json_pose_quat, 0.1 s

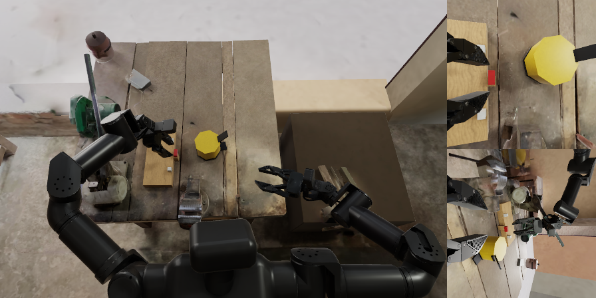R 360 -150 232, 33 91 -24, 94 -34 0, 45. L 522 218 132, 0 -34 -94, -100 2 0, 48. Camera 17 -13 1265, 41 0 -91, -1 -100 0
{"right": {"position": [0.360, -0.150, 0.232], "rotation": [0.353, -0.646, -0.451, -0.504], "gripper": 0.045}, "left": {"position": [0.522, 0.218, 0.132], "rotation": [0.123, 0.691, -0.702, 0.124], "gripper": 0.048}}

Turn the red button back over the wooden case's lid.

{"right": {"rotation": [0.353, -0.645, -0.452, -0.505], "gripper": 0.046}, "left": {"position": [0.522, 0.216, 0.126]}}
